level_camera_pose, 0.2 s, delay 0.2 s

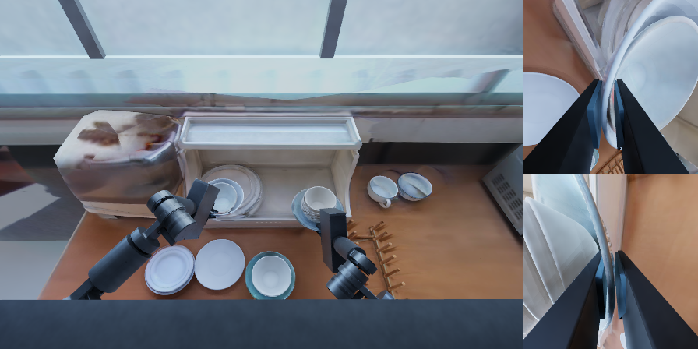R 193 720 348, -6 77 63, 7 64 -77, 7. L -152 688 386, 18 89 41, 38 -45 81, 10. Base. Camera 827, 1 79 62, 100 -1 0
R548680337494577563507564423007 L462672347518589541538455581010 B500500500

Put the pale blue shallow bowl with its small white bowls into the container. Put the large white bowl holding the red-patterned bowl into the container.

R546681360495576564505565424000 L464673367520589542537454580000
